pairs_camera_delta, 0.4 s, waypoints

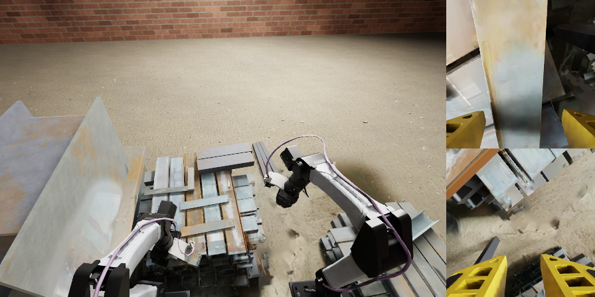R 225 194 780, -18 62 76, 47 -62 62, 29. L -200 391 769, 1 71 71, -29 68 -67, 64. Camera 858, -1 -70 -71

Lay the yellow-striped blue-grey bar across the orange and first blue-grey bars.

R: position x=+0 y=+0 z=+0 rotation rx=-0.1 ry=+0.0 rz=+0.0 grip=-1 | L: position x=+0 y=-1 z=+5 rotation rx=+0.5 ry=-0.2 rz=+0.3 grip=+1
